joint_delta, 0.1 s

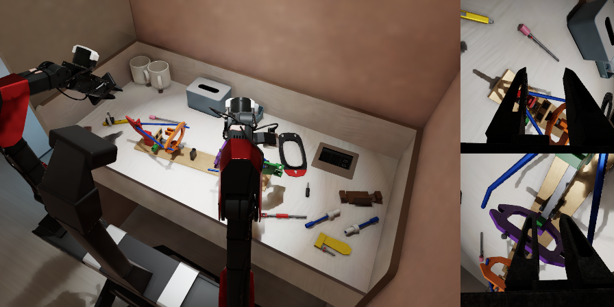R joints 29 119 -108 52 -2 84, 384 -122 140, 44 18 -88, -72 -52 -46, 19. L joints 0 91 -73 31 -3 -57, 346 343 199, 70 4 -71, 62 -52 59, 30. Camera -192 -428 854, 57 35 -74, 52 -85 0

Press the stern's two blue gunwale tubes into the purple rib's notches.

R471527450554534562501 L500500500500500500501
